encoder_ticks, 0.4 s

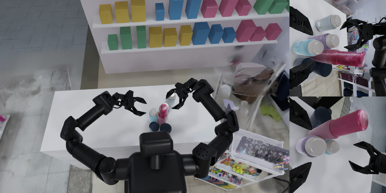R joints -63 -51 51 -91 -25 18 90, 455 -146 196, -23 67 -71, 95 32 0, 89. L joints 101 124 103 -108 57 24 -51, 428 14 208, -9 -85 -52, -99 11 0, 74. Camera -125 40 1302, 52 -1 -86, -6 -100 -2
1331,1465,2624,1008,1766,2253,3072,89,3201,3456,3219,822,2700,2319,1467,74

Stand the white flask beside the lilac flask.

1311,1455,2635,1019,1752,2250,3078,94,3201,3456,3219,822,2700,2319,1467,74
